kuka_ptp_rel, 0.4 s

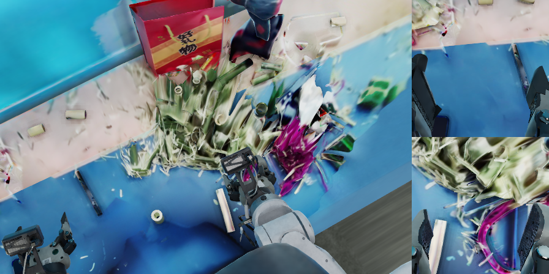R joints -105 -89 73 -129 -106 18 58, 377 -185 126, 75 -10 -65, -8 -99 6, 82. L joints 93 -100 -102 -120 91 -24 -40, 472 258 188, 91 -11 -41, -13 -99 -3, 82. Camera 188 20 1246, 26 -15 -96, -49 -87 0

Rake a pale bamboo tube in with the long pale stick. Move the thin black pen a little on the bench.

R: PTP_REL {A1 -3.94, A2 -3.45, A3 -6.68, A4 3.75, A5 -7.16, A6 8.23, A7 -2.76}
R: GRIP(60.1)
L: PTP_REL {A1 2.85, A2 1.61, A3 9.06, A4 3.55, A5 4.22, A6 11.27, A7 9.95}
L: GRIP(60.0)
